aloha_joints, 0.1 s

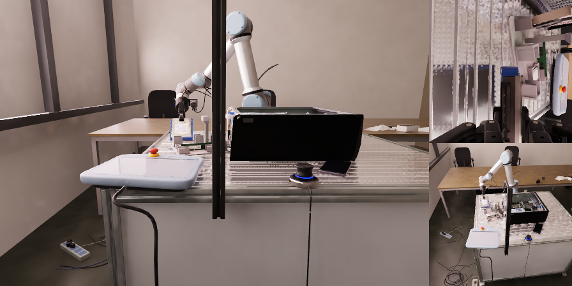R joints -22 -75 124 -103 -42 -41, 174 -449 91, 83 6 -56, 56 1 83, 25. Camera 1559 -277 255, -98 0 -20, 0 100 0
[-0.386, -1.314, 2.159, -1.791, -0.724, -0.722, 0.29]

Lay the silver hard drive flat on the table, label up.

[-0.457, -1.266, 2.200, -1.792, -0.671, -0.818, 0.00]
